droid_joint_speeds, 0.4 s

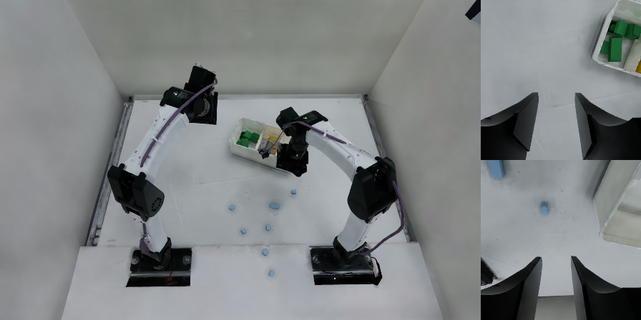R joints 29 101 88 -75 -6 -53, 279 -163 139, -2 11 -99, 99 -13 -3, 33. L joints -25 103 112 -61 -16 -14, 408 158 265, 64 -1 -77, -7 -100 -5, 44. Camera -179 38 963, 52 0 -86, -1 -100 0

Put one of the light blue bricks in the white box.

[0.02, -0.11, -0.98, 1.15, -0.12, -0.27, 0.63, 0.00, 0.00, 0.00, 0.00, 0.00, 0.00, 0.53]
